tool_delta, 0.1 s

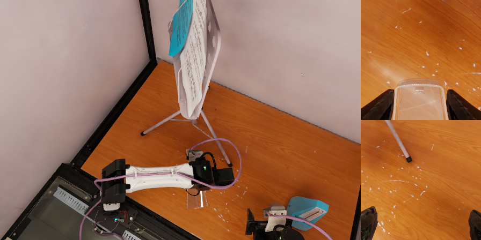R 273 864 95, -1 60 80, 100 1 1, 88. L 49 916 229, -6 95 30, 99 3 10, 50. Camera 1056, 0 89 46, 100 0 0

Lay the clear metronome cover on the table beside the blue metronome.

R486449504501504501501 L505502492501508490457
